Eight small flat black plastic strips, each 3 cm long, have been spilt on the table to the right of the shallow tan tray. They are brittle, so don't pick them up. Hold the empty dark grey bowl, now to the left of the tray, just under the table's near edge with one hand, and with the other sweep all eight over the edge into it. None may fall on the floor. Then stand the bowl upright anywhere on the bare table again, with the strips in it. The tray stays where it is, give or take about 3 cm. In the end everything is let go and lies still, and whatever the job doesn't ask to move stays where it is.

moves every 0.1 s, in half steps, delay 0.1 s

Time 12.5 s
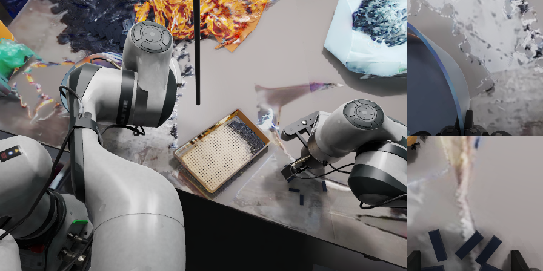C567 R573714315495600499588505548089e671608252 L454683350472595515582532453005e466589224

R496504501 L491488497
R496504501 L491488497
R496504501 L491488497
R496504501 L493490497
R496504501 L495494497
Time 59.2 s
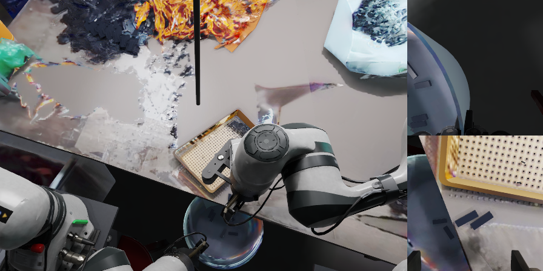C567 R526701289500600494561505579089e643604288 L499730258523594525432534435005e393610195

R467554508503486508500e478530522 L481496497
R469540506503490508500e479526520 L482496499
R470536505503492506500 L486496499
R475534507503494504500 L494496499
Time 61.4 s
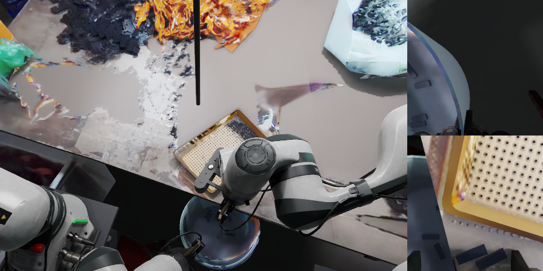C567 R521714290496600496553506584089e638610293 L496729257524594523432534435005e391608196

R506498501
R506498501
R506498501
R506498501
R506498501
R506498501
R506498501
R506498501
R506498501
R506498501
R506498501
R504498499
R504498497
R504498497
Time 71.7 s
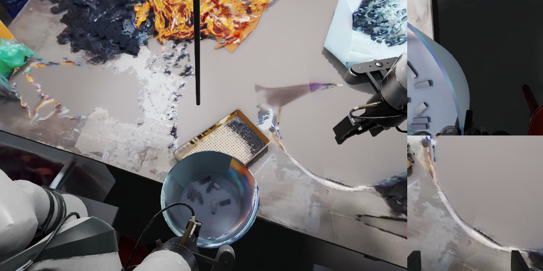C567 R591664319496600493597506524089e673596233 L497681264514594531467534412005e381577210

R496502503 L503504564499462506495e566528462
R496502503 L499504571499460504495e569530463
R496502503 L495504576501458504495
R496502503 L494504566501462504495
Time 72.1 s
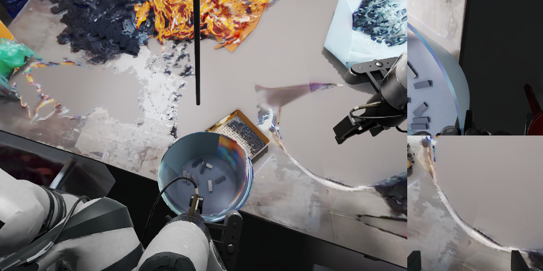C567 R591664319496600493597506524089e673596233 L498681276507594533484534407005e392578206

R496502503 L488506569501460504495
R496502503 L485506574499458504495
R496504501 L483506566499462504495
R498504500 L480506571499460506495
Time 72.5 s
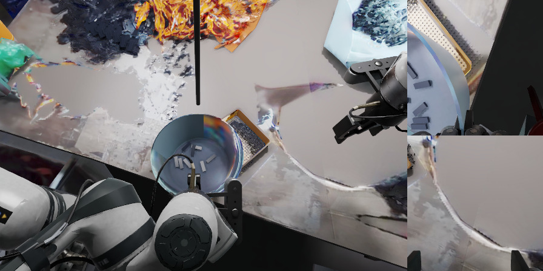C567 R591664320496600493597506525089e673596233 L498681288502594534502534406005e402579203

L477506573499458506495
L477506563499462506495
L472506568499460504495
L468506571499458504495
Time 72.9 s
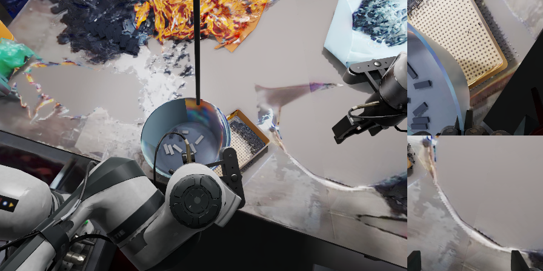C567 R591664320496600492597506525089e673596234 L495681300495594533520534408005e413580203

L468506561499462504495
L465506563497460507495
L461508566497458507495e584528505
L464508557497462505495e574530505
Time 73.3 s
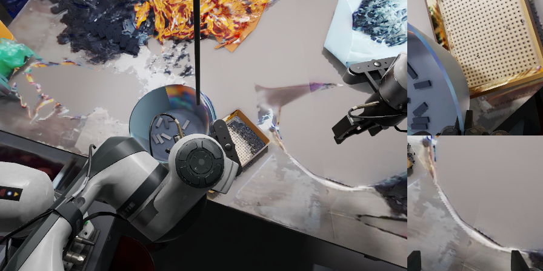C567 R591664320496600492597506525089e673596234 L491681312489594532537533413005e424580204

L460508560499460504495
L456510563499458504495
L461510552497462505495
L455510555496460503495
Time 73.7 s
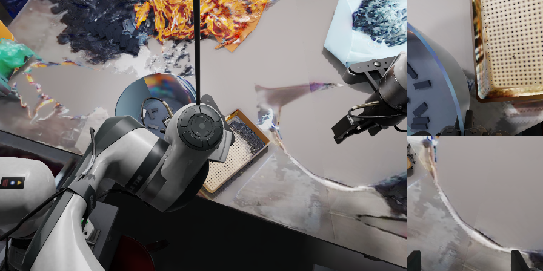C567 R591664320496600492597506525089e673596234 L484682323483594529552534422005e436582207

L451512556496458503495
L456512549496462503495
L452512551496460503495
L451512554496458503495
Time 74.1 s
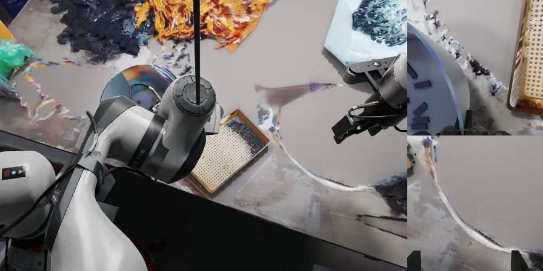C567 R591664320496600492597506525089e673596234 L477682333477594526566534433005e446583212

L456512547496462503495
L457526544494464503495
L464540539494468503495
L473546529494472501495
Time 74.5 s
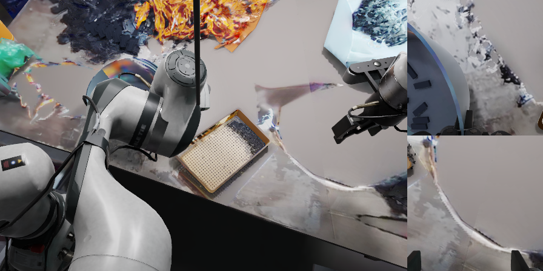C567 R591664320496600492597506525089e673596234 L469684342473594521577535446005e457584218

L486550515496480499495
L501550504498488498495
L509546496498494498495
L511542492
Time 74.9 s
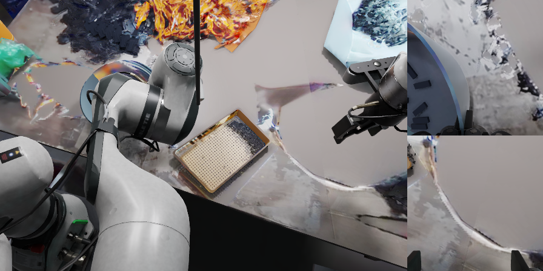C567 R591664320496600492597506525089e673596234 L466690346470594517581535453005e464585224

L509534494
L508526497
L506524499
L508524499
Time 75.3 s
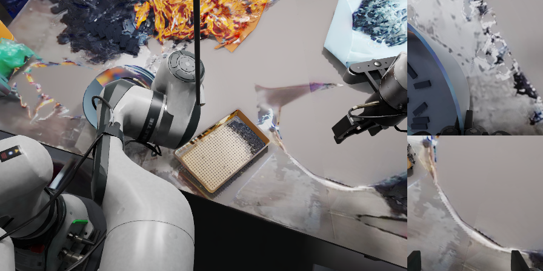C567 R591664320496600492597506525089e673596234 L466694345469594516581535453005e466586225

L508526499
L506526499
L506520499
L506516499
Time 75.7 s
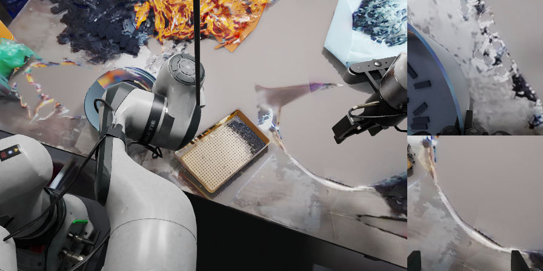C567 R591664320496600492597506525089e673596234 L466696345469594516581535453005e466587226

L506510499
L506510499
L506508499
L506510499
L506510499
L506510499
L506508497
L506508497
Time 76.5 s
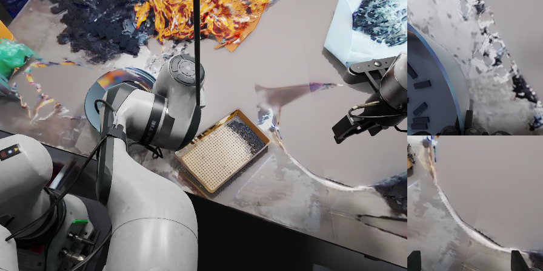C567 R591664320496600492597506525089e673596234 L466697345470594516581535453005e467587226

L504508497
L504506497
L504506497
L504506497
L504506497
L504506497
L504506497
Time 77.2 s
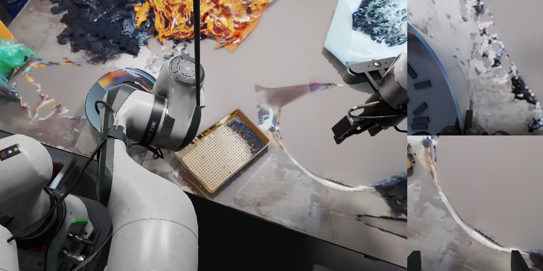C567 R591664320496600492597506524089e673596234 L466697346470594517582534454005e467588226

L504506497
L503504495
L503504495
L503504493
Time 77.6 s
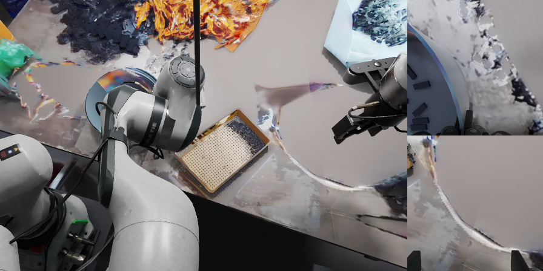C567 R591664320496600492597506524089e673596234 L467698346470594517582535454005e467589226

L503504493
L503502493
L503502493
L503502493
L503502493498500498535
L503502493498500498535
L501502494498500498533
